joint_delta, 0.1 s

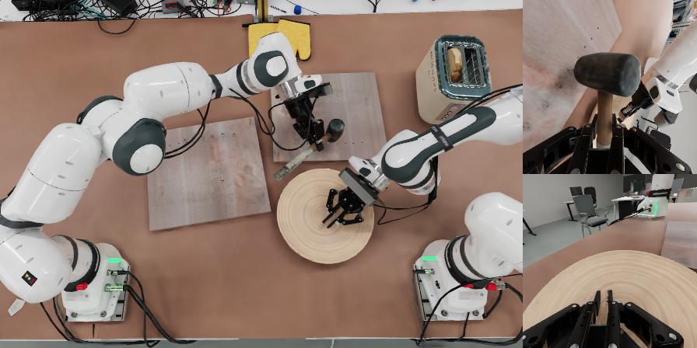R joints 133 -59 -118 -163 5 166 -116, 118 -181 39, -55 66 -51, 79 61 -7, 17. L joints -40 64 -16 -56 -38 103 16, 342 -153 107, -69 -41 -60, -43 -44 79, 26. Camera -97 -4 1034, 36 3 -93, -1 -100 -3

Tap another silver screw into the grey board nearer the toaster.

R527482475515494515486501 L500500500500500500500475
